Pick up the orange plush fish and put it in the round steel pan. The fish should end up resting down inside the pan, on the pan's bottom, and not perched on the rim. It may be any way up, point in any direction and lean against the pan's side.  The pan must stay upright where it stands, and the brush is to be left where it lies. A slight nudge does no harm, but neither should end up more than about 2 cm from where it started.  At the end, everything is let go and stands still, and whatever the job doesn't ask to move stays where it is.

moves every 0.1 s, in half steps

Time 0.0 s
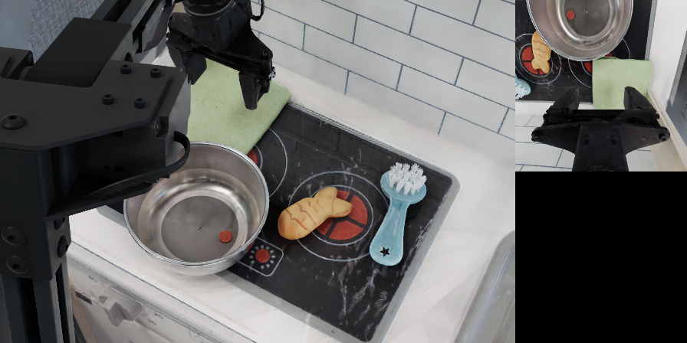C556 R493633360509600499417508555056

R509502487500508502500
R512506473500512504500
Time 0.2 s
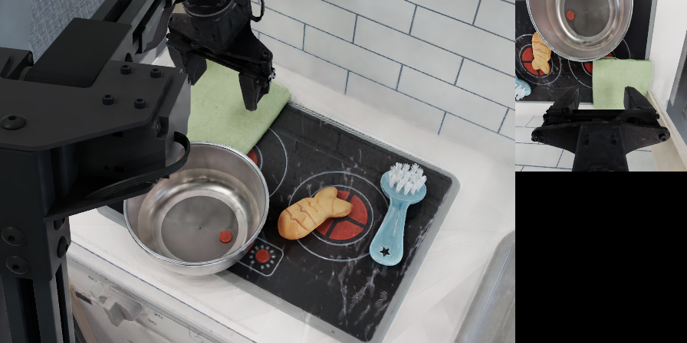C556 R493633360509600499417508556056

R538502443500528506500
R562496416503544510500
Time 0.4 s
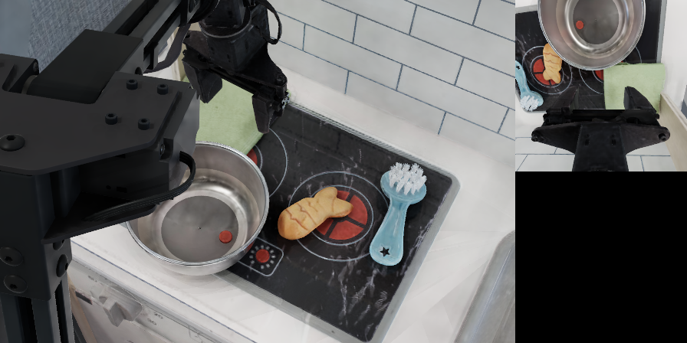C556 R496634356508600498421507561056

R570510409505550512500
R568526411505552512500
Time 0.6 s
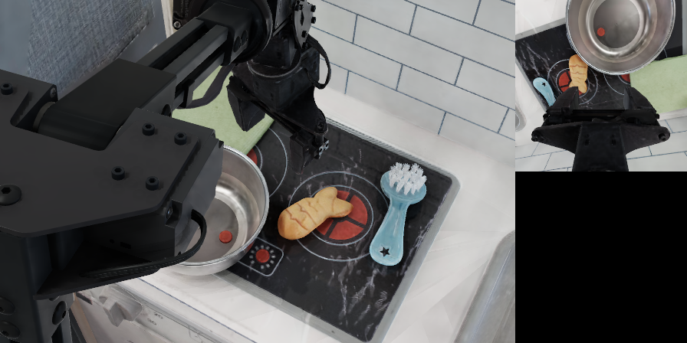C556 R505635345503600500436502577056

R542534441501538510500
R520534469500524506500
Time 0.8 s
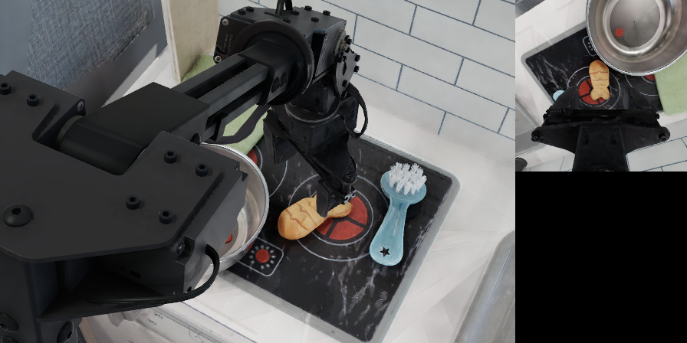C556 R510638340501600501446500584056

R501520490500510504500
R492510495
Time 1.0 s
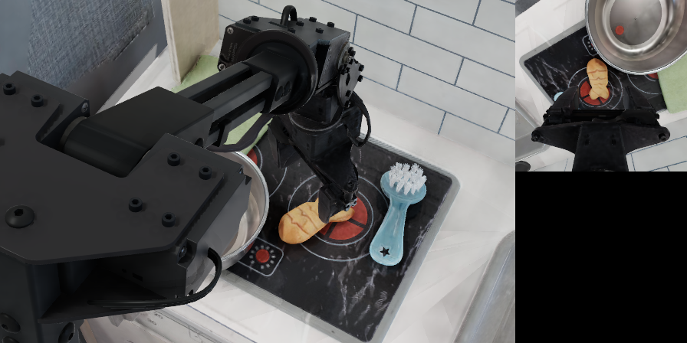C556 R510639339501600502448499585056

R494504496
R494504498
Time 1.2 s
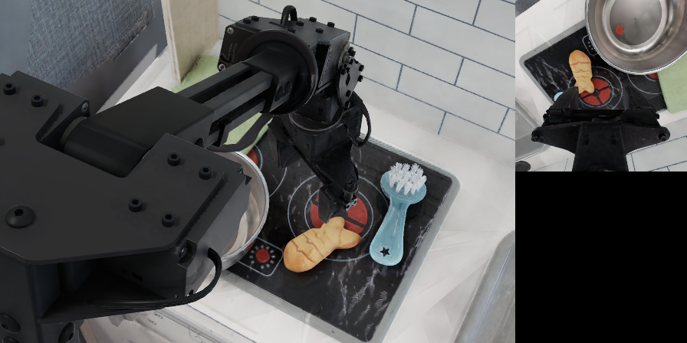C556 R510639339501600502448499585056

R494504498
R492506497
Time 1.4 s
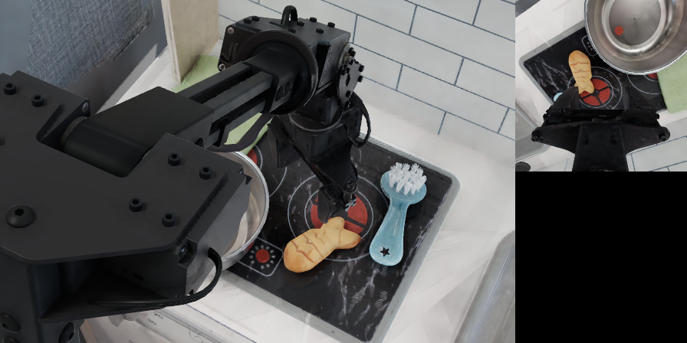C556 R510639339501600502448499586056

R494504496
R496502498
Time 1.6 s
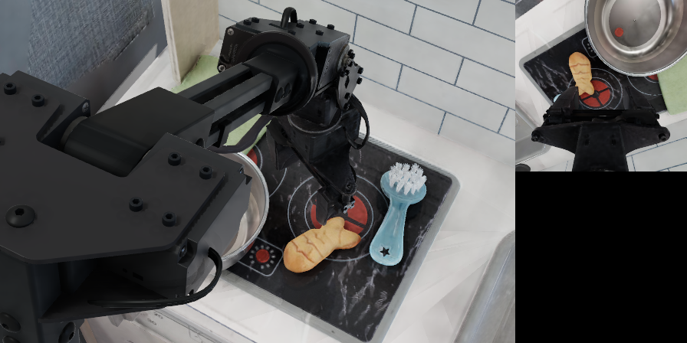C556 R510639339500600501449499586056

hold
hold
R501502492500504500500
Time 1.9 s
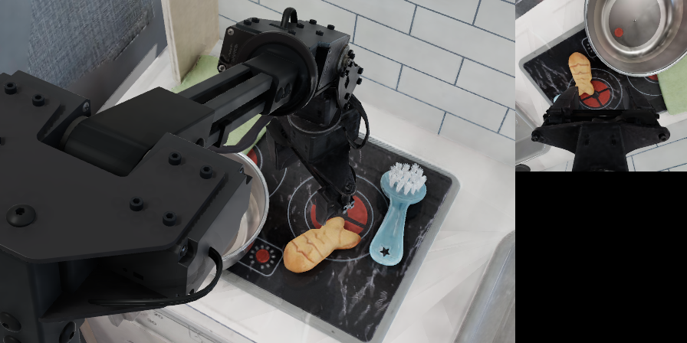C556 R510640339500600501449499586056

R503500482500510500500
R508504463500518500500
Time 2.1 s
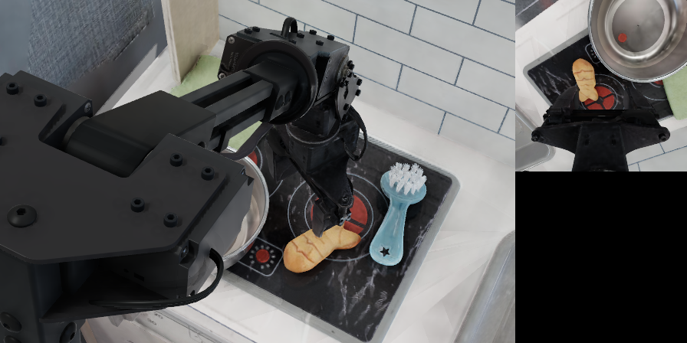C556 R509641336499600499452500588056

R513508453502522500500
R512506465504520498500
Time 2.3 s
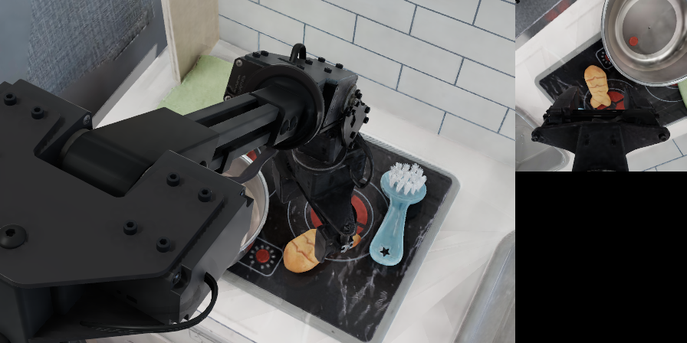C556 R511643331498600499459500591056

R509510481504514498500
R506522494502506498500
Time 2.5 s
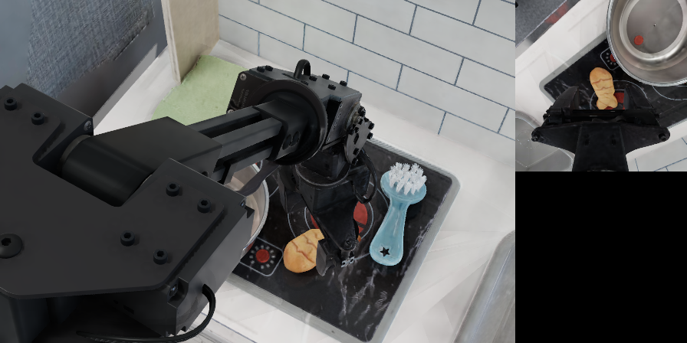C556 R511644330499600501462499593056

R504532498
R502538500
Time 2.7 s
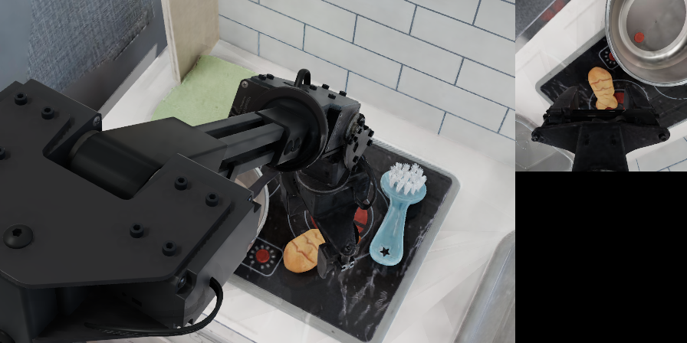C556 R511647331500600502463498593056

R500544496
R502532498
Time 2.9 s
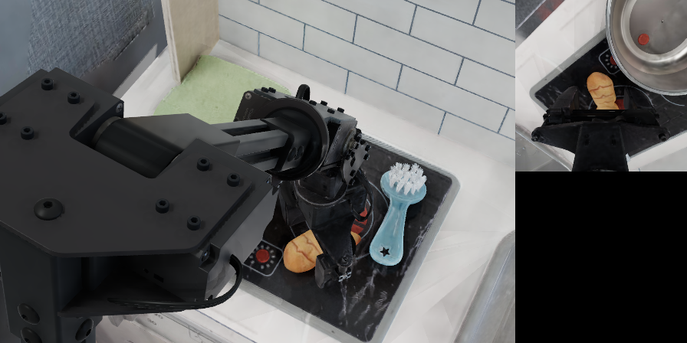C556 R511651330499600502463498593056

R502520496
R502508498500500500460
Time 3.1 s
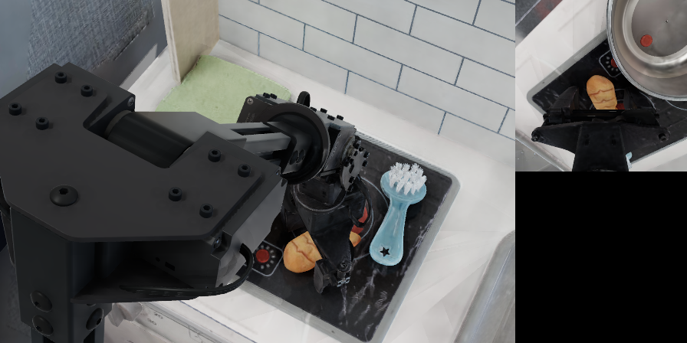C556 R511652330499600501463499593049

R502502498500500500460
R504500500500500498469
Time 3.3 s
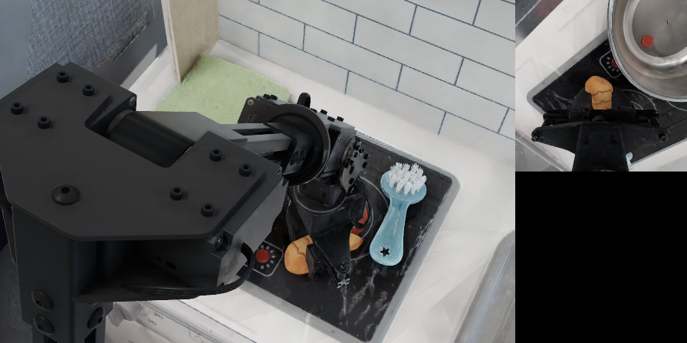C556 R511652330499600501463499593023

R504500500502500498488
R502500500502500500489
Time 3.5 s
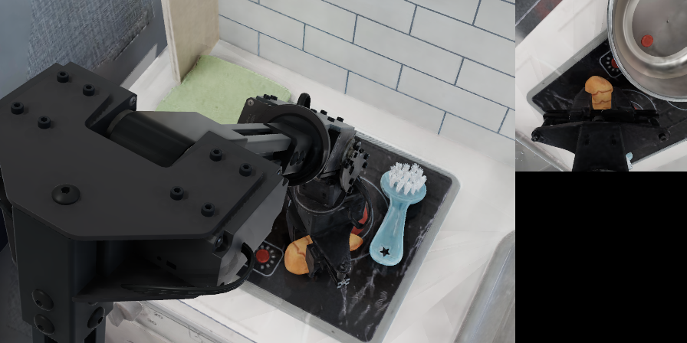C556 R511652330499600501464498593023

R502500500500500498489
R502500500500500498489
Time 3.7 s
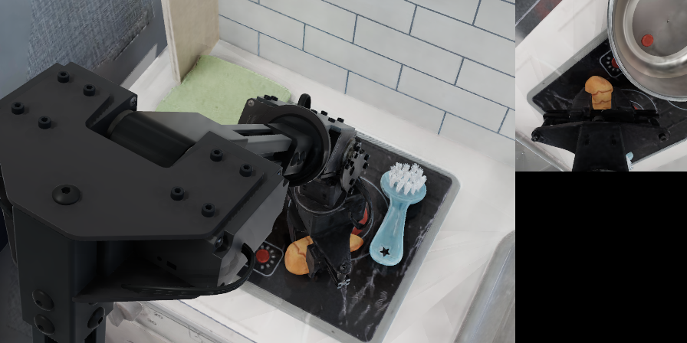C556 R511652330499600501464498593023

hold
hold
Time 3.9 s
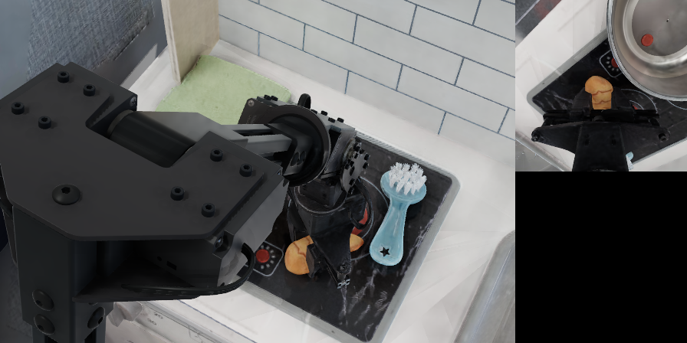C556 R511652330499600502464498593023

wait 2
R500486500
R500472500
R498440500
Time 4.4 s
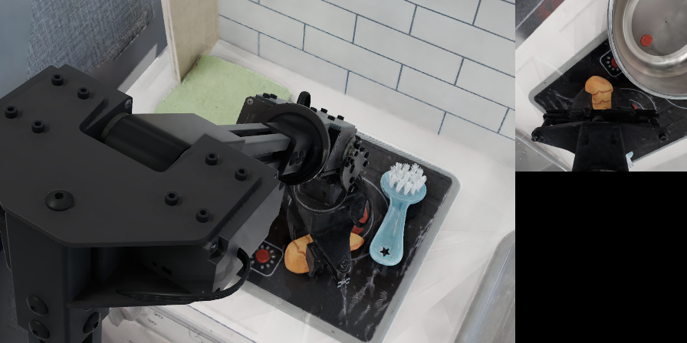C556 R511650329498600500464499593023

R498408502
R488390507
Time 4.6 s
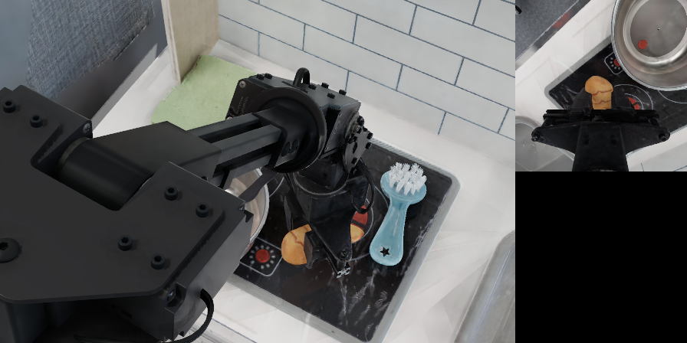C556 R510642328498600498465501594023

R481384513
R443428520
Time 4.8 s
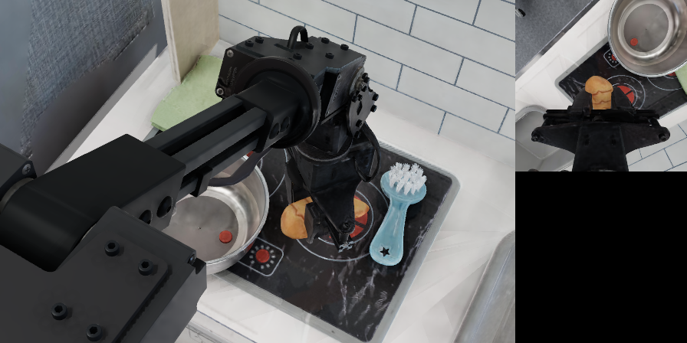C556 R509632329499600500468500595023

R408470530
R392500527500492500490
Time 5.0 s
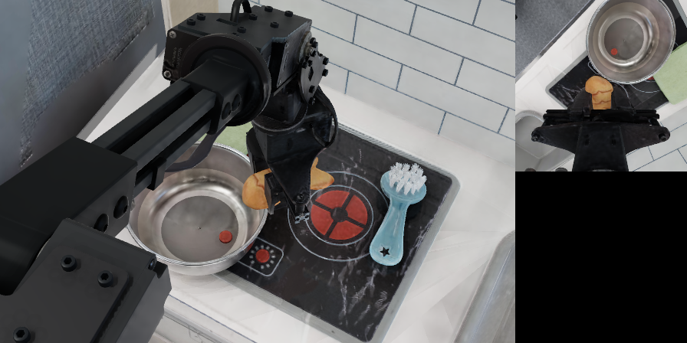C556 R500630333499600502469498595023

R395514523498490500490
R423512515500492500490
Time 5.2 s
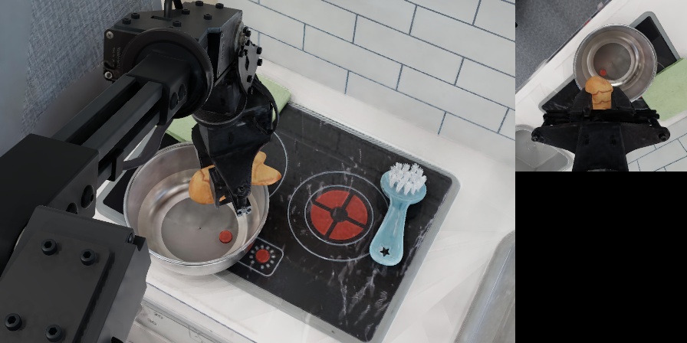C556 R491631334498600501468498595023

R447508512500492500490
R474504504
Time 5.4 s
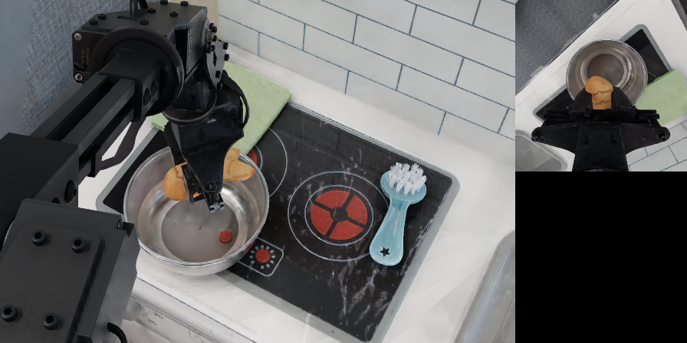C556 R487631335498600501467498594023

R488500503
R494498502
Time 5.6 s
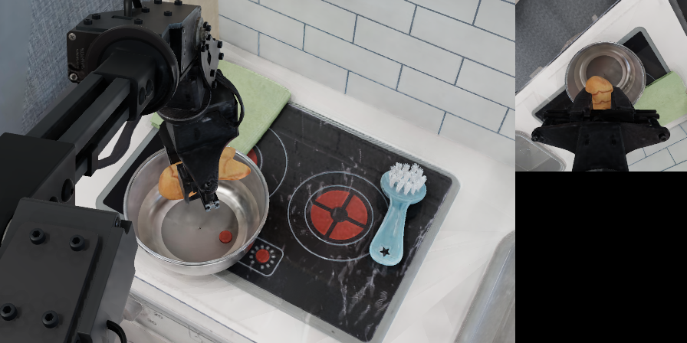C556 R487631335498600501466498594022

R494498502
R494500502
R496500502
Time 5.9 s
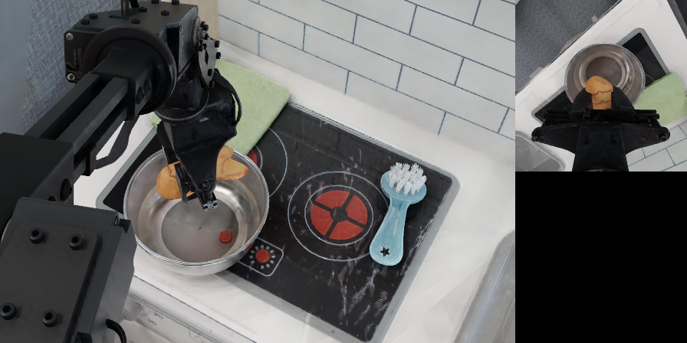C556 R486631335498600501466498594022

hold
hold
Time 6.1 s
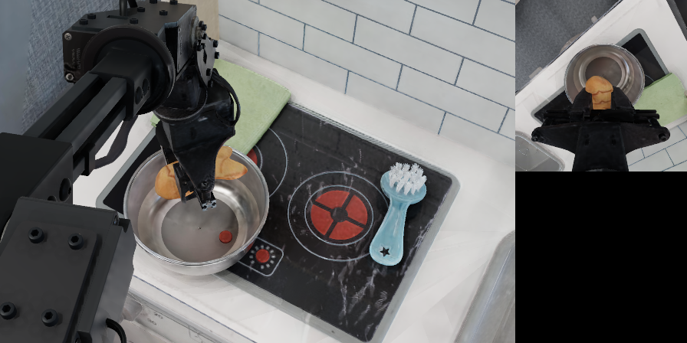C556 R486631335498600501466498594022

hold
R500518500
R498538500
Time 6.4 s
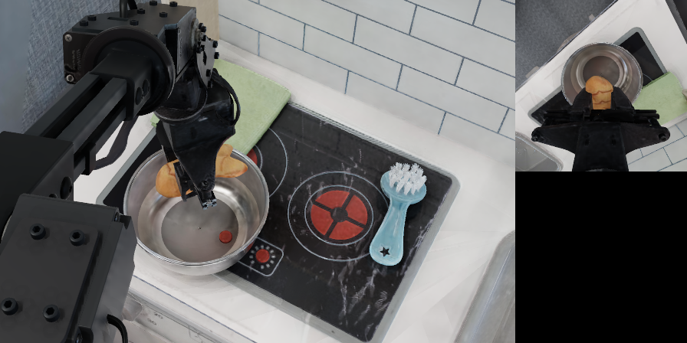C556 R486633336499600503466496594022

R498556496
R500564494
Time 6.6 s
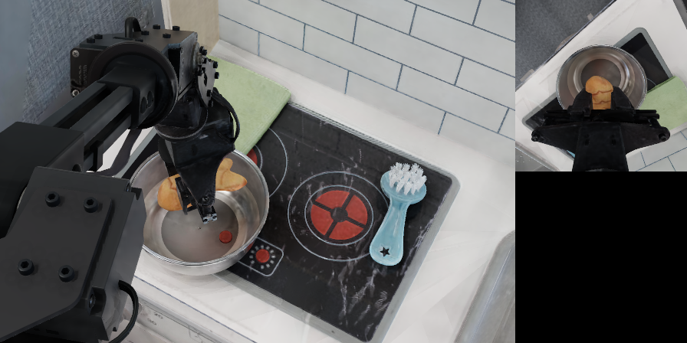C556 R486639337499600503466496594022

R500558496
R500552494
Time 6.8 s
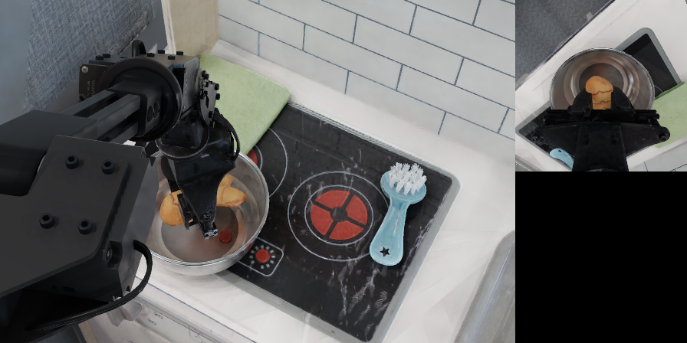C556 R486644337498600503466497594022

R500536496
R500528494
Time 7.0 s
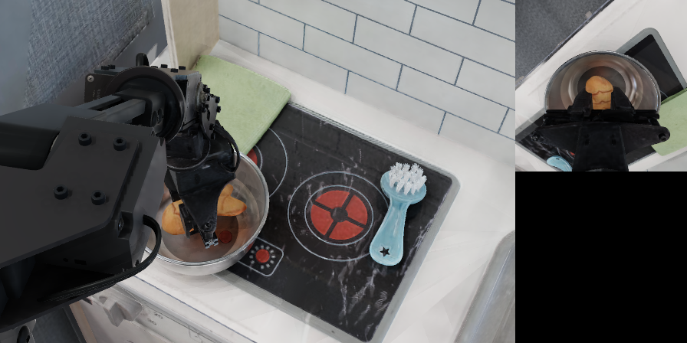C556 R486647336498600503466497594022

R500518496500500500521
R500510496500500500521
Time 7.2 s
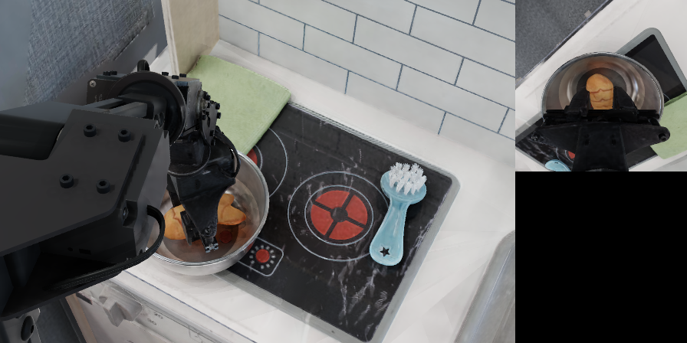C556 R486649336498600503466497594034

R502504496498500500514
hold
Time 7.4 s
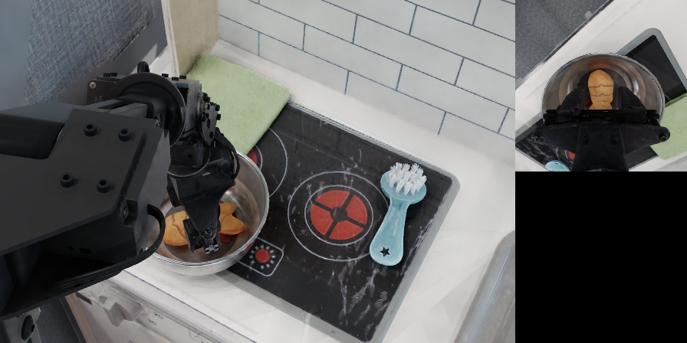C556 R486649336498600503466497594041

R500502496
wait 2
R500486498
R500470498
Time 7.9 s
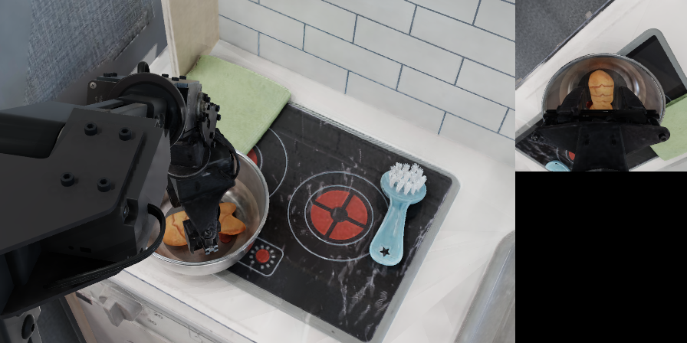C556 R486649336498600501466498594042

R502440500500500500515
R500414504502500500515
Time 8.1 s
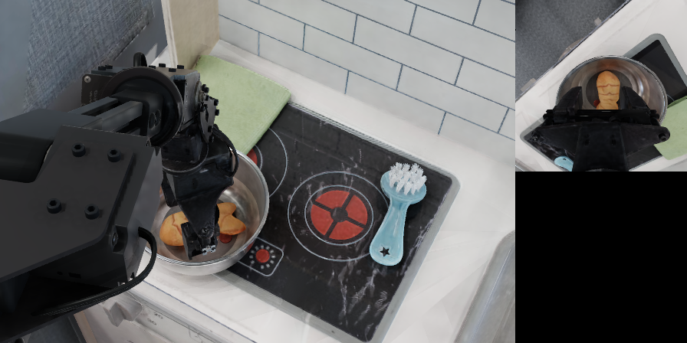C556 R485643334498600498466501594051

R501414508506500500508
R503424508506500500500
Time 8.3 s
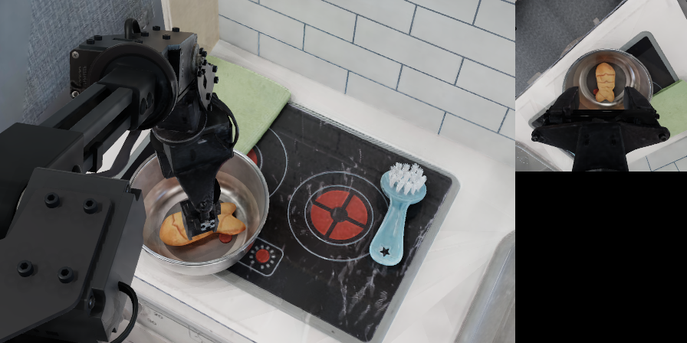C556 R486636334498600499466500594055

R500456506
R500480506
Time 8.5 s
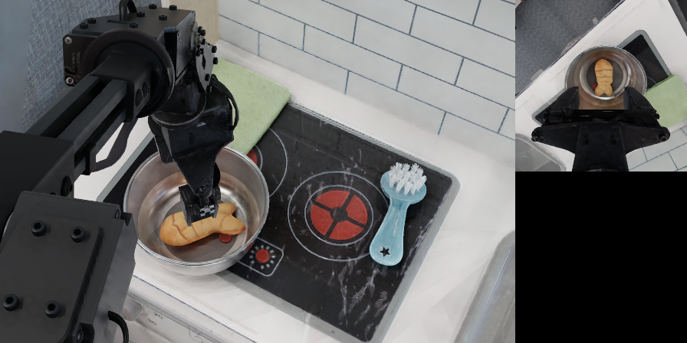C556 R486632335498600500467499594055

R502492500
R502494500
R500494502
R500492502
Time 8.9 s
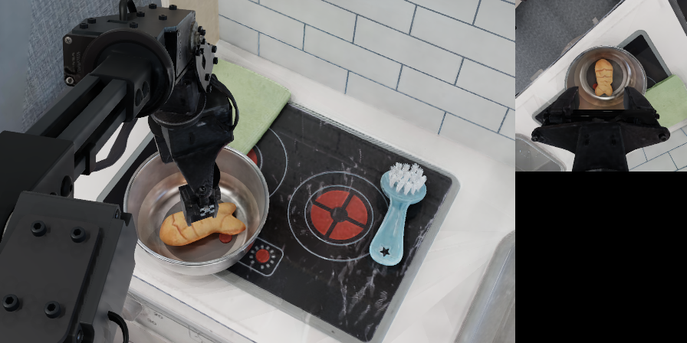C556 R486632335498600500467499594055

R500494500
hold
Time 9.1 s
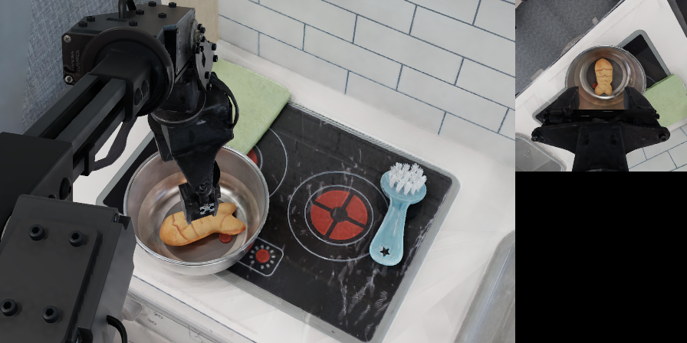C556 R486632335498600501467499594055

hold
hold
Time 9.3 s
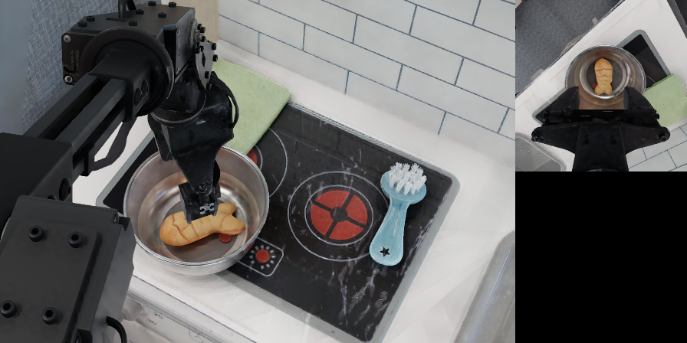C556 R486632335498600501467499594055

hold
hold
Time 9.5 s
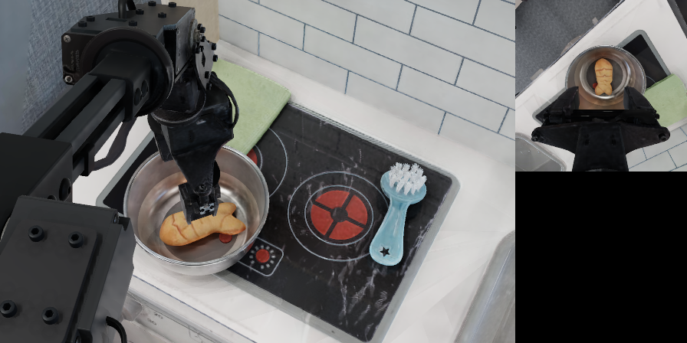C556 R486632335498600501467499594055

hold
hold
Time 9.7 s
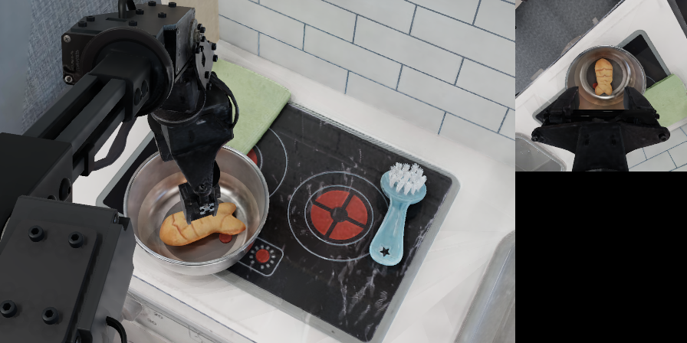C556 R486632335498600501467499594055

hold
hold
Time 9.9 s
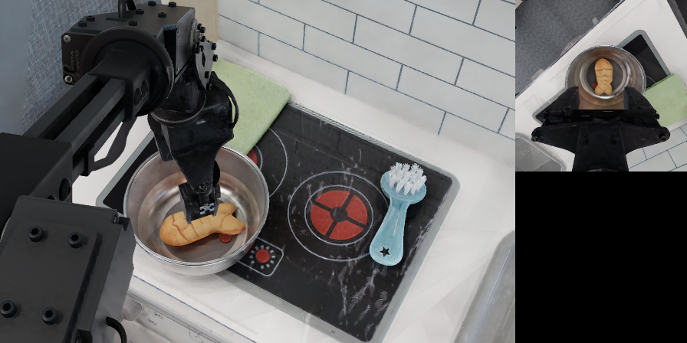C556 R486632335498600501467499594055

hold
hold
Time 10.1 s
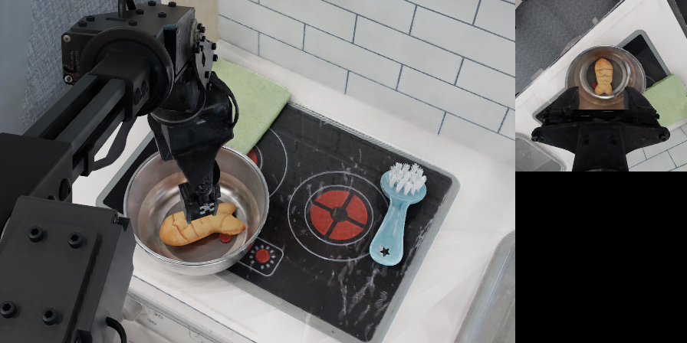C556 R486632335498600501467499594055

hold
hold
